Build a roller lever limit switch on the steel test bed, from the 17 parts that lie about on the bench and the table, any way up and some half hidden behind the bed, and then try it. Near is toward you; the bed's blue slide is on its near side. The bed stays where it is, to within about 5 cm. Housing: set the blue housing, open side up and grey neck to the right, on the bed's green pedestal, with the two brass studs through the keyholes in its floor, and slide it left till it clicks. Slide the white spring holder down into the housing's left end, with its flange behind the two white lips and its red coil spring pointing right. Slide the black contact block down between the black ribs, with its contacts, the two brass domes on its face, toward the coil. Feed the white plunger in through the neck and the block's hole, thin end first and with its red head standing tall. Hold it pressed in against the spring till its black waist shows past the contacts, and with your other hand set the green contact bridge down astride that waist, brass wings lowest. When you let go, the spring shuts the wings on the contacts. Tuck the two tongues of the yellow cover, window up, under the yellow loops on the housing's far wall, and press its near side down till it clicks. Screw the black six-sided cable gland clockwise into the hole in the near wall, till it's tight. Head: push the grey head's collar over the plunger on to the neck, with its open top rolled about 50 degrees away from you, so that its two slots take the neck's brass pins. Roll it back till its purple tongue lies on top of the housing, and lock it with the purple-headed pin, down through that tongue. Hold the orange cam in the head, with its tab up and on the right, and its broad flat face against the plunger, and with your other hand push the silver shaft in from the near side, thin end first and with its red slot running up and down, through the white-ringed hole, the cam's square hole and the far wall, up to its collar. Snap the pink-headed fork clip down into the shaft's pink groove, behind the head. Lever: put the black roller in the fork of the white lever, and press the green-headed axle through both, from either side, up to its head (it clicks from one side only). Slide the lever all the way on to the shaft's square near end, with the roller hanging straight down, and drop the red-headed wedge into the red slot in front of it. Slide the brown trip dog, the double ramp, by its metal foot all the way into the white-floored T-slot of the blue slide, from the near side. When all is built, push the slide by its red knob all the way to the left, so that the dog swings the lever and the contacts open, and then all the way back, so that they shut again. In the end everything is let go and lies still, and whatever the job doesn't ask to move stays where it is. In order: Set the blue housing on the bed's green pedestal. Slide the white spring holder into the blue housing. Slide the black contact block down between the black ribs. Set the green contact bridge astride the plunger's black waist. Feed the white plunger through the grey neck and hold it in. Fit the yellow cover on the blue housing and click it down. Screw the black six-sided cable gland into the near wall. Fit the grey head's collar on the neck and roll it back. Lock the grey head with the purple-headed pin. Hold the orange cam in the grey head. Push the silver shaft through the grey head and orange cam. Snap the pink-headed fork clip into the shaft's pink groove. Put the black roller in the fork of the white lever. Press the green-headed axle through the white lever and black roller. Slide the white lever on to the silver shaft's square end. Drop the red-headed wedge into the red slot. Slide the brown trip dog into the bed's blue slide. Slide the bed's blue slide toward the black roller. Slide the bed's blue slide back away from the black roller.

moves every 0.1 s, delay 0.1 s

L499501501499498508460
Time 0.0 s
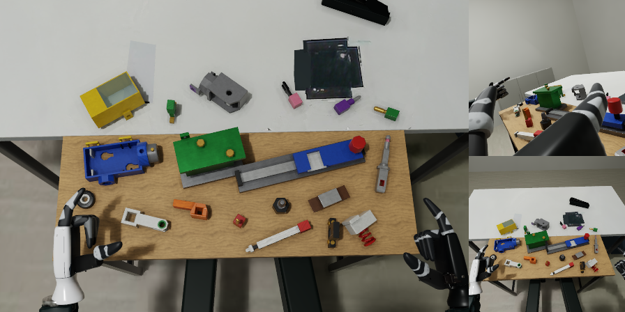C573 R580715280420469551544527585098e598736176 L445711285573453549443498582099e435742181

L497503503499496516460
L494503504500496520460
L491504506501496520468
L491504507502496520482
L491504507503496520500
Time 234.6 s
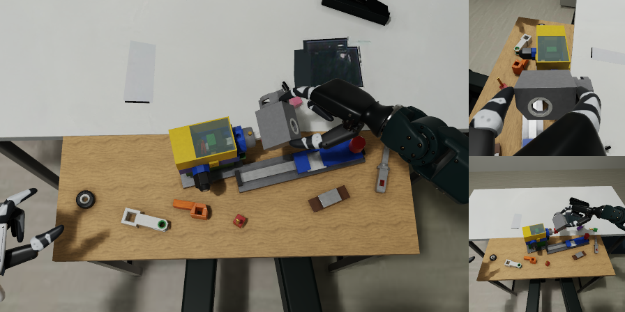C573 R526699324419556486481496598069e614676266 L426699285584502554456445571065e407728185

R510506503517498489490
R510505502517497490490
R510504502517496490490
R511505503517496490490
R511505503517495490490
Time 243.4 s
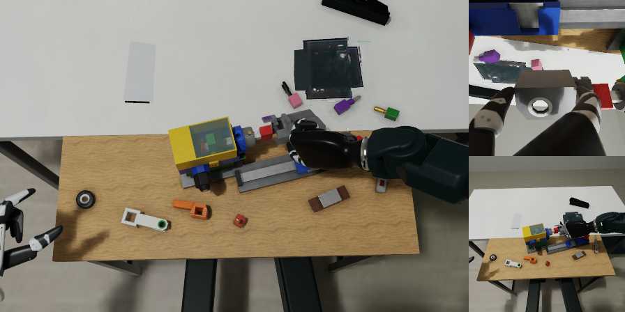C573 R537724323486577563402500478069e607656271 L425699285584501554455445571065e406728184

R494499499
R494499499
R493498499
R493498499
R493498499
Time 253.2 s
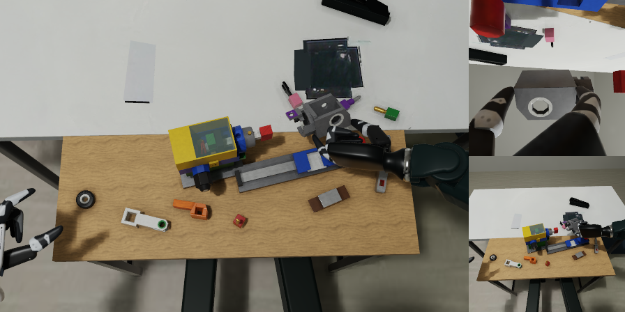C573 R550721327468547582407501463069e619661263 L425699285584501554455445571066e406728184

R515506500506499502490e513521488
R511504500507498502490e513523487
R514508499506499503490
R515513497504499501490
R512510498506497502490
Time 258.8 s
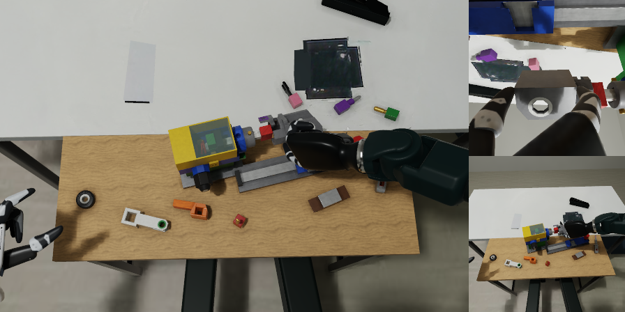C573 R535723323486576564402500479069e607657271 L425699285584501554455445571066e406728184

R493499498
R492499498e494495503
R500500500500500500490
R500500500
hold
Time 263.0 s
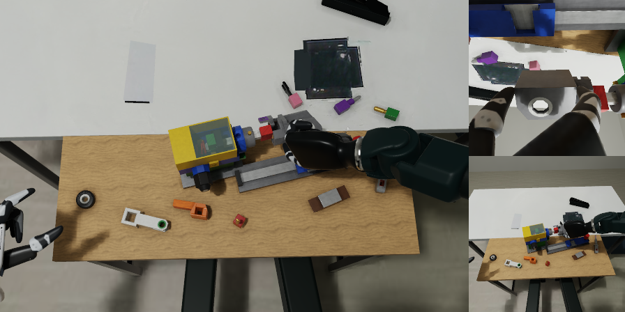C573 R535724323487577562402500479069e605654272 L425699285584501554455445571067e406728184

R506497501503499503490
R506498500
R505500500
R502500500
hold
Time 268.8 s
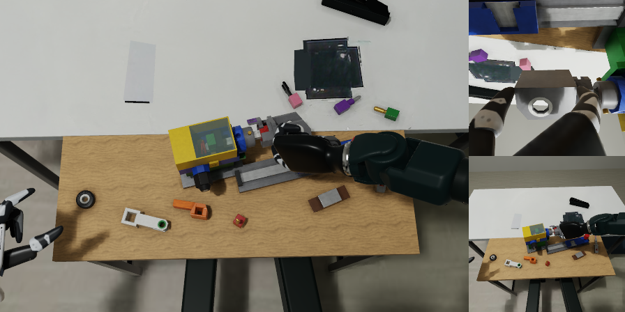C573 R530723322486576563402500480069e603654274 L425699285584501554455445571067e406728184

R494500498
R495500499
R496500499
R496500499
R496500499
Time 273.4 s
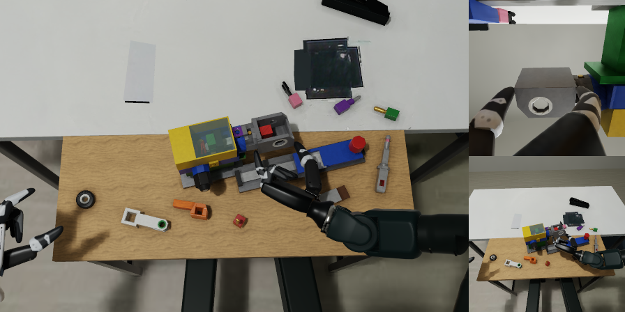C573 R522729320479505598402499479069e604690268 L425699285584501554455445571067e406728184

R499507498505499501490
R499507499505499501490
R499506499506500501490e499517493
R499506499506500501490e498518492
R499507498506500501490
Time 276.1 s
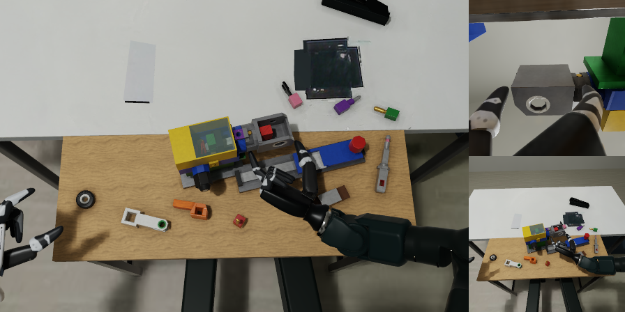C573 R521730321479485597402496478080e602703263 L425699285584501554455445571067e406728184

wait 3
R503496492497503500500
R505492483494506501500
R508474484489508504460
R511459490486509506460
R514452499487509507480
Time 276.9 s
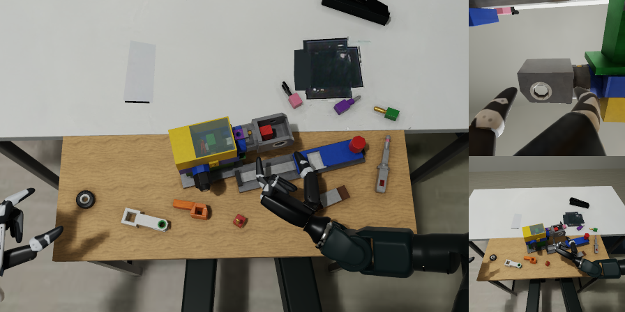C573 R522728316486494599401494485064e605701263 L425699285584501554455445571067e406728184

R515453506488509506500
R516463510487510505500
R515465512487510506500
R516471514487510506500
R516474516488510506500
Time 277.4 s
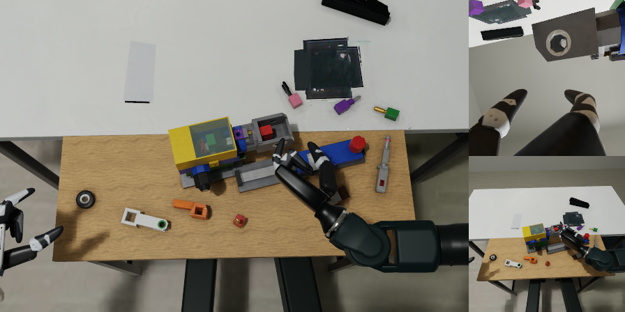C573 R530711318504525597402480509043e610686266 L425699285584501554455445571067e406728184

R517479518487510505500e505480502
R517482519487510505500
R518487519487510506500
R518491520486510505500
R518493522486511505500
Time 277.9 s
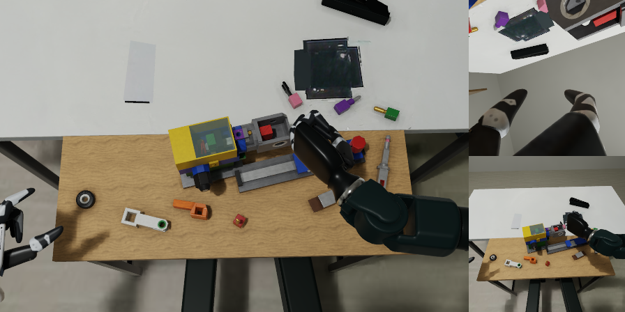C573 R539705326516551585409475532043e612677267 L425699285584501554455445571067e406728184

R517494522487511506500
R516499522486510506500
R517503522486510505500
R517508523486511505500
R515512522485510506500
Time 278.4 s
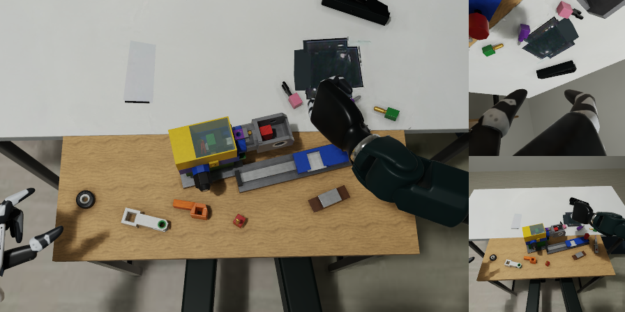C573 R548707336524573564419478555043e611672268 L425699285584501554455445571067e406728184

R513519521485510506500
R512524521485510506500
R505517512491506504500
R503520509492504504500
R503528509490505505500
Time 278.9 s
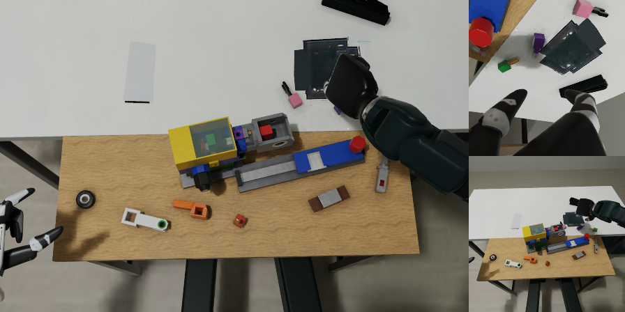C573 R555715344525587543431485571043e608673271 L425699285584501554455445571067e406728184

R506531511489507504500
R503535508490505504500
R500538506491504504500
R500539504492504503500
R498528501494502502500
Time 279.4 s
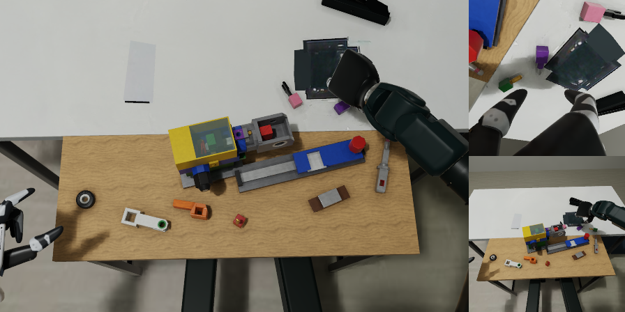C573 R559727350523593529439490578043e603677273 L425699285584501554455445571067e406728184

R495524499495501502500
R496522500496501502500
R496520500496501502500
R496519498496501501500e492502503
R495513498e495498503
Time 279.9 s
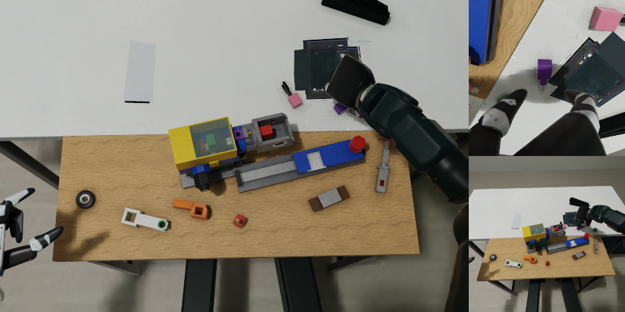C573 R560738351521595522442494581043e598683274 L425699285584501554455445571067e406728184

R496506501
R497503503
R497505502
R497508500499500501500
R497509500
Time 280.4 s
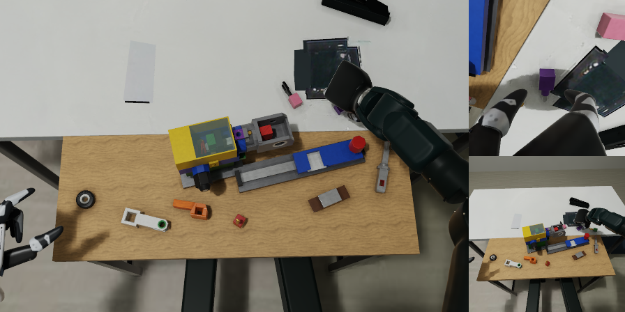C573 R560743351521596519443496582043e596683275 L425699285584501554455445571067e406728184

R498508500
R497506498
R497504498
R497502498
R497502499
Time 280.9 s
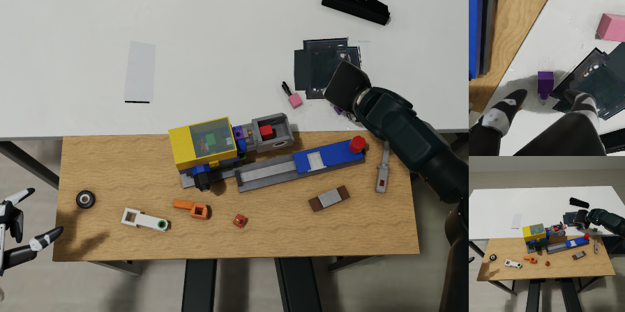C573 R560745351520596519443496582043e595684275 L425699285584501554455445571067e406728184

R498501499
R498501499e499496501
R498501499
R499498501
R499498501
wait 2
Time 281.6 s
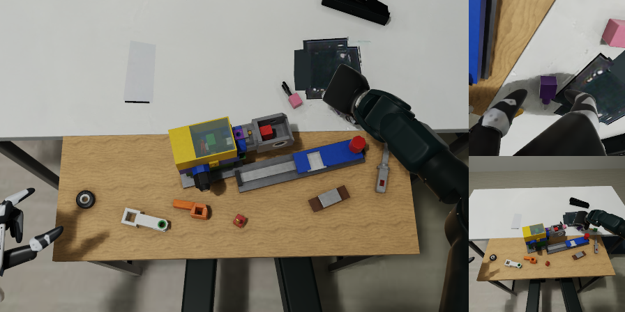C573 R560747350521596518443497582042e595684275 L425699285584501554455445571067e406728184

hold
hold
hold
hold
R500506501
R501511501499500501500
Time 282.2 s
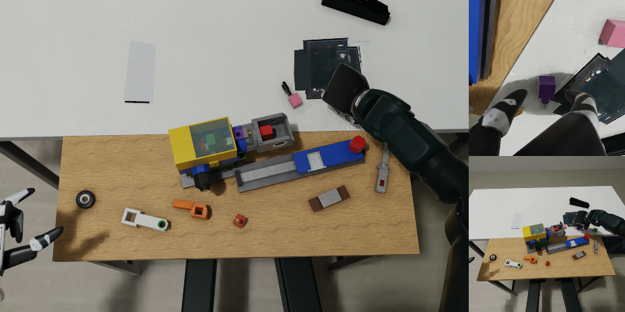C573 R560747350520596518443497582042e595684275 L425699285584501554455445571067e406728184

R502513500
R501513499
R501513499
R501512499
R501509499
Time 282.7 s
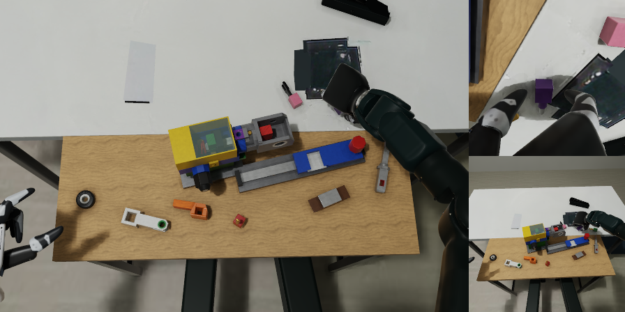C573 R560750352519597518443495582042e593685275 L425699285584501554455445571067e406728184

R501508499
R501508499e496498502
R502508499e496497502
R501503502
R500501502500500499460
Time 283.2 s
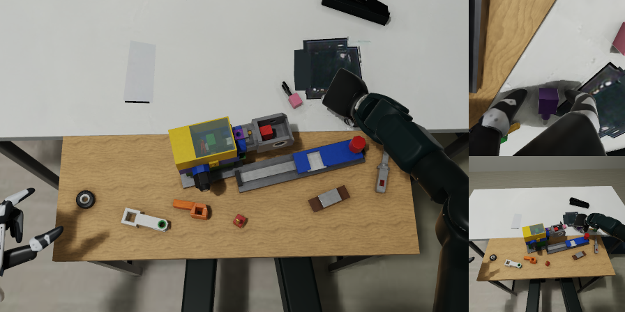C573 R561754351519597517443497582042e592686276 L425699285584501554455445571067e406728184

R500502500500500499460
R499501499500500500486
R500501499500500500486
R501501499500500500486
hold
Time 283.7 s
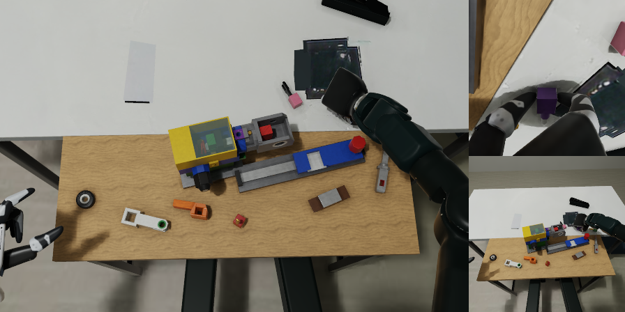C573 R560754352519597518442497582020e591685276 L425699285584501554455445571068e406728184

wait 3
R501487500
R501474500
R498464500498501506490
R494459501496503513490
R490460497494504516490
R486464493493503516490
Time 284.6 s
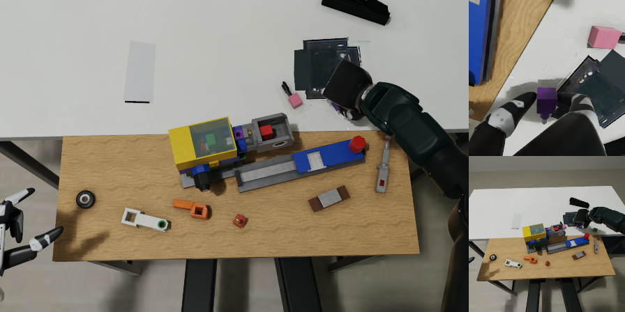C573 R557742350508599512445494583020e595680276 L425699285584501554455445571068e406728184

R481466489493503517490
R478467488493503517490
R477468488493503518490e509490498
R476469488493503518490e508492498
R475468488494503517490
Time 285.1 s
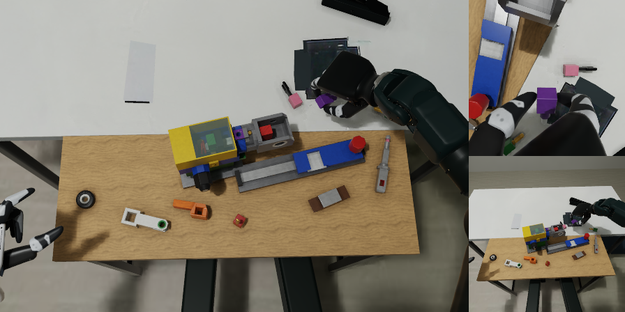C573 R545726344475597499453489587020e600676275 L425699285584501554455445571068e406728184

R474470486493503517490
R473473485492503517490
R473475485492503517490
R472477484492503518490
R472479483492502518490
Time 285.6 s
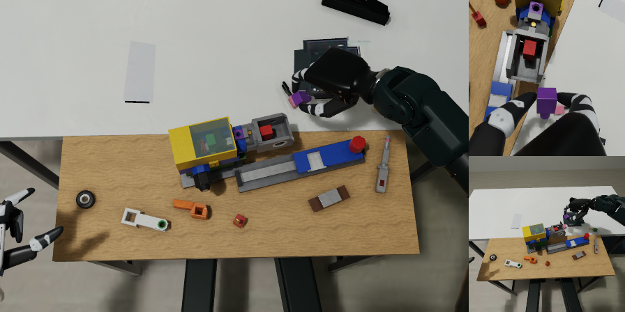C573 R530710338446584491462486591020e602676274 L425699285584501554455445571068e406728184

R472481483492502518490
R472482483492503518490
R471484483492503518490
R470486483491502518490
R472490484491502518490
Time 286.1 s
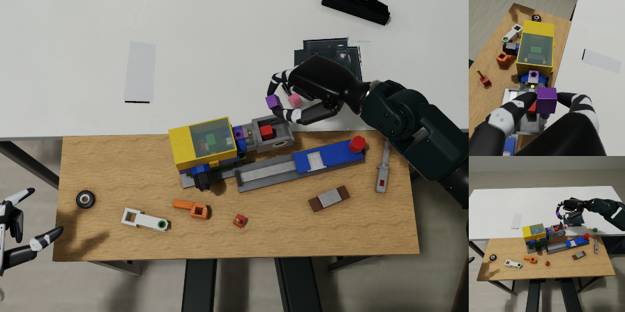C573 R518699332424563486472486595020e602681272 L425699285584501554455445571068e406728184

R475494485493501516490
R482499488494501512490
R484503490494501512490
R486503492494501513490
R487505492494501512490
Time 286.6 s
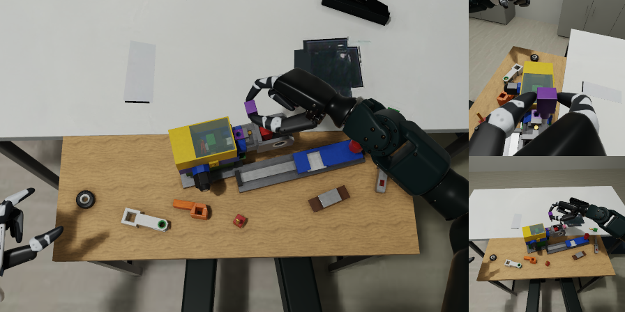C573 R508694327409538484479490597020e600691271 L425699285584501554455445571068e406728184

R491505494496501507490
R495506496498500504490
R497507498499500503490e495513496
R498507499499500503490e495513496
R498511498498500502490
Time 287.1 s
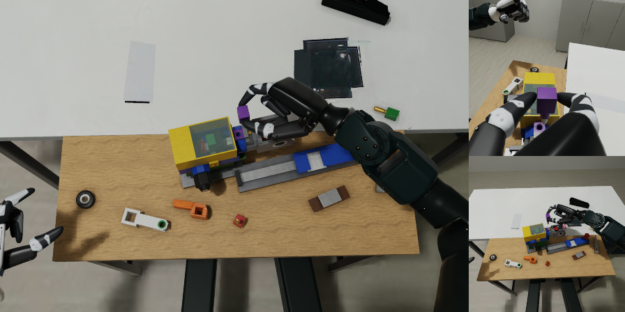C573 R505695326405528484481492598020e597698269 L425699285584501554455445571068e406728184

R498512497498500502490
R498507499
R499503500
hold
hold
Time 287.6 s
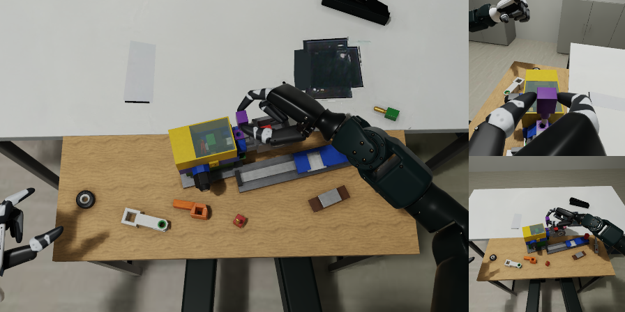C573 R505699325405526483481494598020e596701268 L425699285584501554455445571068e406728184

hold
R498502500
R497505499501499500490
R497506498
R497506498
R496508498
R497506499
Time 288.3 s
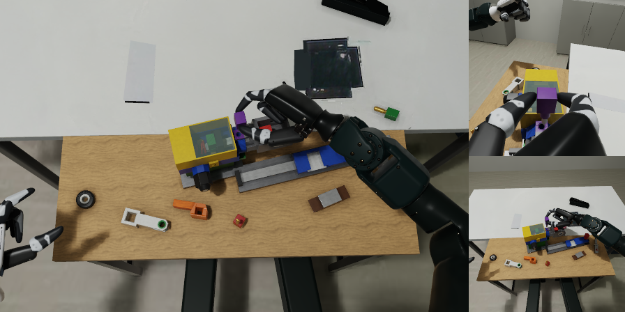C573 R504700325405526483480493598020e596702267 L425699285584501554455445571068e406728184

R498504499
hold
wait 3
R501503499500499500490
R502505499500498499490
R501506499
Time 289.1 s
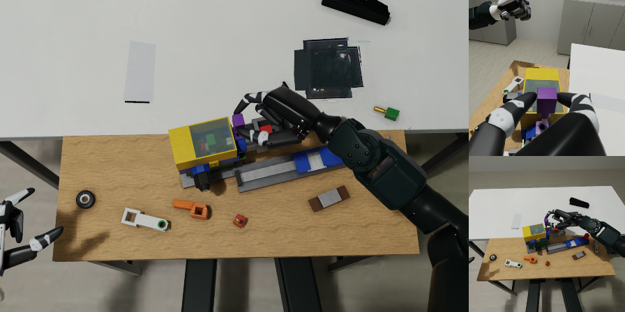C573 R503702325405526482480492598020e595703267 L425699285584501554455445571068e406728184

R499505499
R499504499
R499504499
R500504499
R500504499
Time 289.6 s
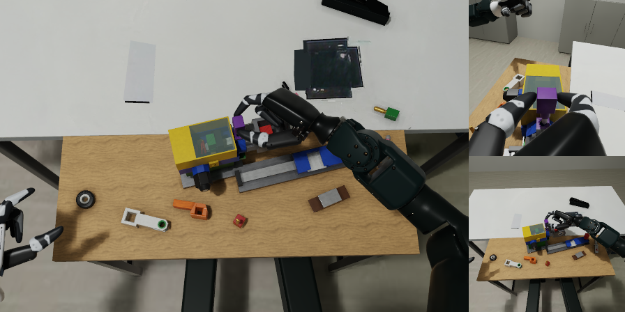C573 R503704324405527482479493598020e595703267 L425699285584501554455445571068e406728184

R500505499
R500505499
R501505500
R500505500
R500505499
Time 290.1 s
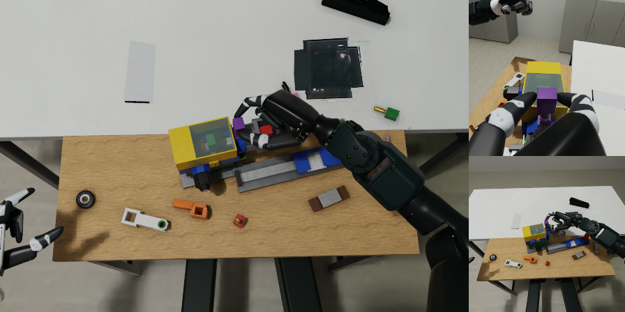C573 R503705324405527481479493597020e595704267 L425699285584501554455445571068e406728184

R501504499
R501506500
R500508500
R500506500
R500505500
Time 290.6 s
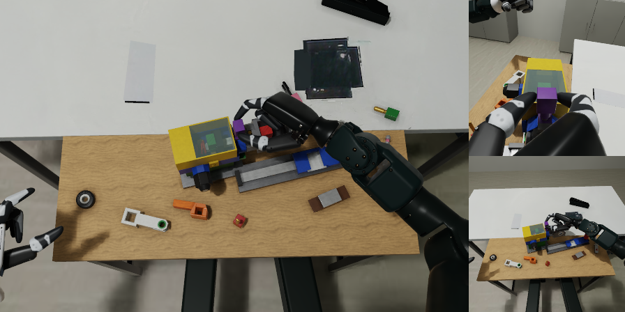C573 R503707324406527481478493597020e594705266 L425699285584501554455445571068e406728184

R500504500
R500505500
R500506500
R501507500
R501508500
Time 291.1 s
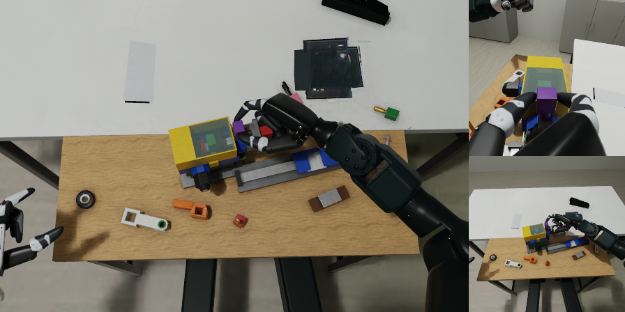C573 R503708324405526481478492597020e594705266 L425699285584501554455445571068e406728184

R500507500
R500508500
R500500500500500500490
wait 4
R500500500
R500500500500500500520
R500500500500500500520
R500500500500500500514
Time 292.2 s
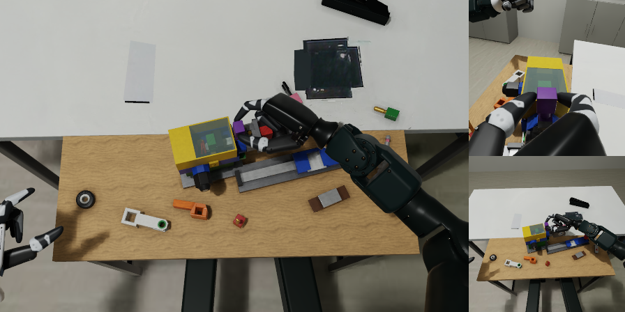C573 R503708324405526481478491597023e594706266 L425699285584501554455445571068e406728184

hold
hold
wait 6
R512497502 L508508502495503505465
R524494504501501500500 L515515504490506510465
R535493500504505500500 L521520506489506512485
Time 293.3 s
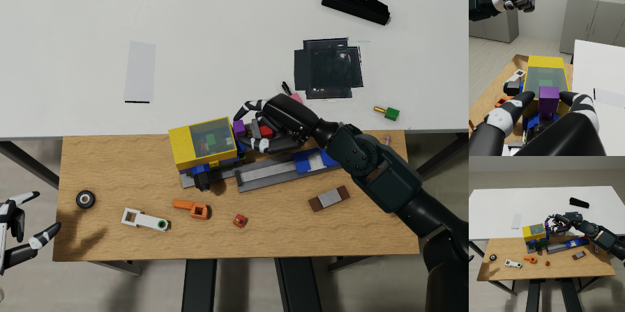C573 R505708324405526481478491597027e596706265 L427700285585506552458447573043e405727185

R540494495507509501500 L522521506490506511500
R540497491507509501500 L522520506491506508500
R541502487505509500500 L522520507492505508500
R542502485505509499500 L523521507492505508500
R542502483506508499500 L525521507492505508500
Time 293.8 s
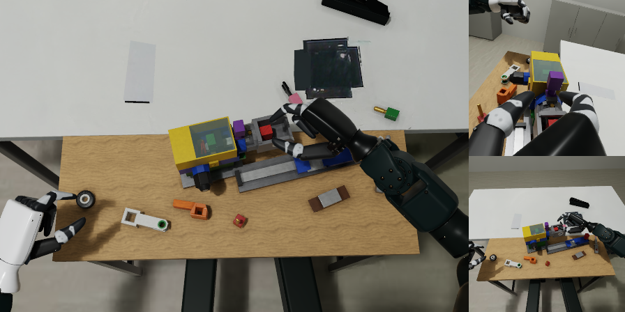C573 R521703320403524495490480598027e609706256 L437711288586528542473455585034e401724188

R529504489503506499500 L517512505495503506500
R528505488503506499500 L518513505495504505500
R531501485505506500500 L521519506493504507500
R538500482506507500500 L525523508492505508500
R528504488503506499500e517504473 L518512505496504505500
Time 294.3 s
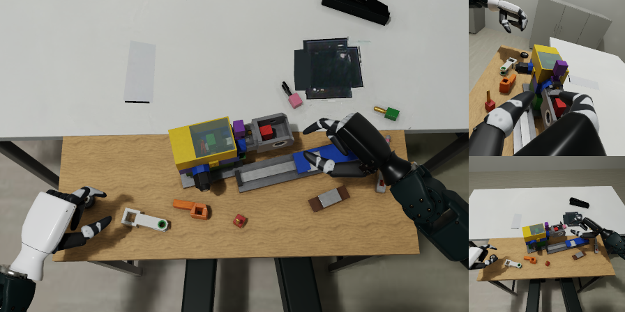C573 R535702314403523508501471596027e620707244 L446721291584543533483463591034e400725195

R527504486503506499500e516504472 L519513506496504505500
R529503482504506501500 L521520507493504507500
R535503479505507501500 L527523507492505507500
R526506486502505499500 L520513506496504504500
R526506485502505499500 L520512506496504504500
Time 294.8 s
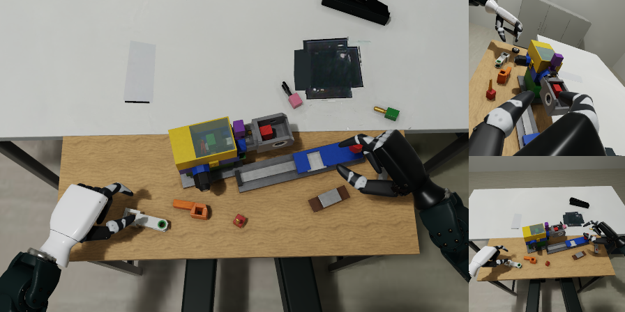C573 R548701308404521520511463592027e628707230 L455731293580555522493472596034e401726203

R530501482505506500500 L521519507493504507500
R535499479506508500500 L526522507492505507500
R524506485501505499500 L519512505496504504500
R524506484502505499500 L515509505497503503500e516511514
R529501482505506500500 L514512505496502504500e519513514
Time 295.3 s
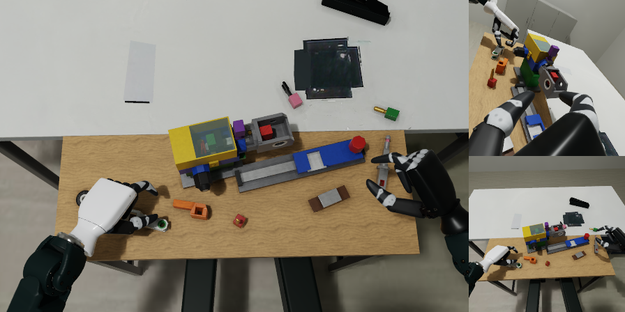C573 R560700301407518530520457588027e635704218 L464739295576565511501481598034e404728212

R534500479505508500500 L519512505496502503500
R523506484501505499500 L513506504498502502500
R523506483502505500500e505497471 L510506503498501501500
R527502482505507500500e503498469 L508507502e516510504
R528504482504507501500 L508507501498501501500e519512503
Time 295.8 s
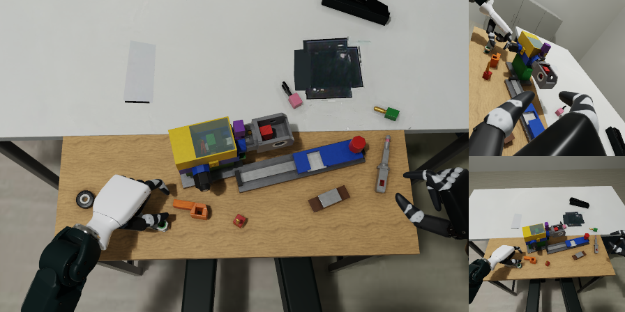C573 R571698294409515540528449582027e638701207 L469743296573568507504486599034e409732217

R521508483501505501500 L509505501
R513506490500503500500 L504503502
R511504492502504500500 L502501502
R511501492504505500500 Le510506500
R511501492503504501500 Le512507500
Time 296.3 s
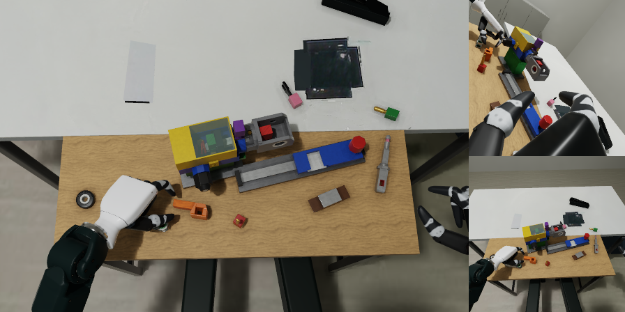C573 R581698288414510550536444574027e639700197 L471746296572569504506488599034e414735217

R508502492502503501500
R508501494502503500500
R507501494502503500500
R506501494502503501500
R506501494502503501500 Le509505500
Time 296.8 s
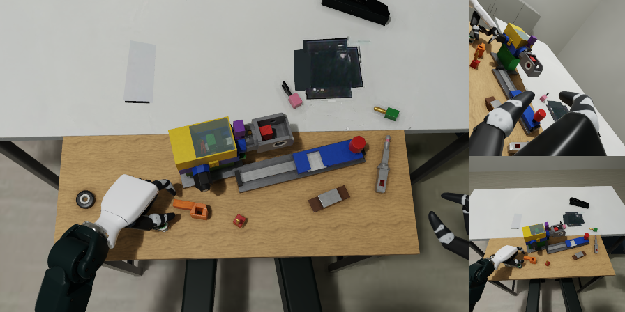C573 R585697286417508555541441569027e638700192 L472745296572569505506487599034e417736218

R505500495 Le510506499
R502500497
hold
hold
hold
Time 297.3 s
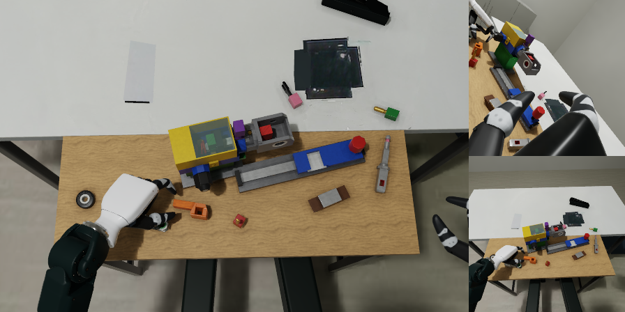C573 R587698285418507557543440568027e638701190 L472745297572569505506487599034e419737218

hold
hold
hold
hold
L504504500
L508508500
